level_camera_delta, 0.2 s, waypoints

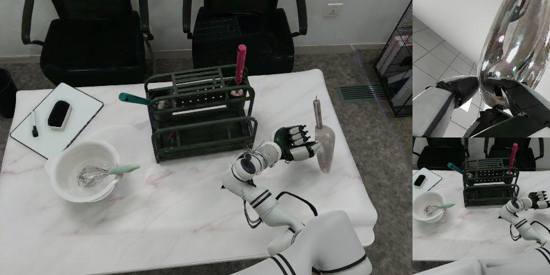R 346 918 514, 97 -25 3, 14 62 78, 3, tips 30 78 155, 28 105 162, 8 89 98, -11 88 90, -30 88 85. Camera 1081, 0 86 51, 100 0 0

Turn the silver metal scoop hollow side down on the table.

R510508500470489488497
